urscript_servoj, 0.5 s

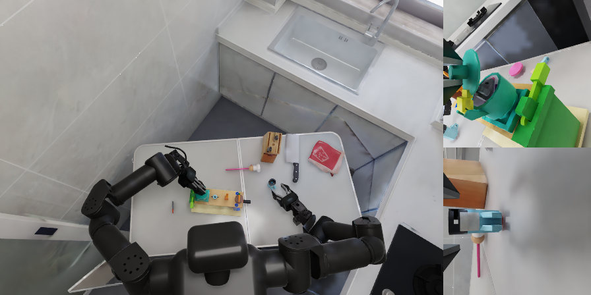R joints -30 -78 100 -100 123 36 15, 316 -325 78, 77 39 -50, -45 89 0, 52. L joints -61 44 -71 -106 -136 -57 70, 308 56 233, -54 -59 -60, 80 -13 -59, 16. Camera 76 -20 1373, 35 -2 -93, -8 -100 0
servoj([-0.5174, -1.3667, 1.7406, -1.7441, 2.1483, 0.6319, 0.2610]) # right
rq_move(132) # right
servoj([-1.0626, 0.7617, -1.2361, -1.8510, -2.3744, -0.9943, 1.2217]) # left
rq_move(217) # left

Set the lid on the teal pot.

rq_move(134) # right
servoj([-1.0673, 0.7366, -1.2529, -1.7958, -2.4053, -0.9631, 1.2440]) # left
rq_move(255) # left
